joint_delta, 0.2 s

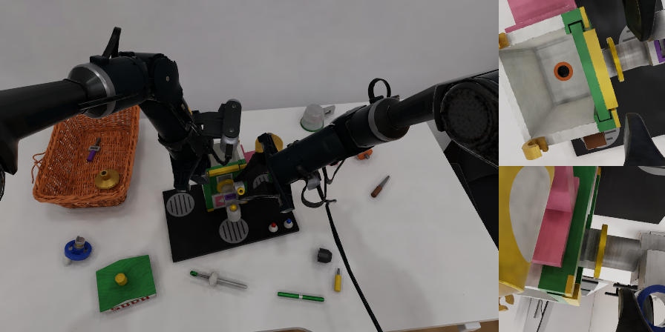R joints 15 129 -71 78 49 26, 369 -36 150, 3 78 -62, -96 -15 -24, 28. L joints -31 125 -98 -10 56 72, 389 34 186, 7 -23 -97, -98 17 -11, 25. Camera 8 -5 695, 60 -7 -80, -11 -99 0

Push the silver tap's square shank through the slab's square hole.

R499509483495500507472 L500500500500500500501
